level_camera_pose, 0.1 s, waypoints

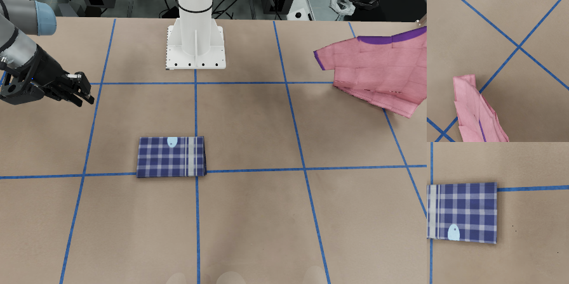R -331 558 372, 30 95 1, -95 30 -4, 37. L 706 395 527, 5 98 -18, -75 -8 -65, 14. Camera 809, 5 91 41, 100 -5 0
R417639343530595501405530496037 L676599382505598482425492435014

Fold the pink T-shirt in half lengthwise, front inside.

L696571385508596472408497462000
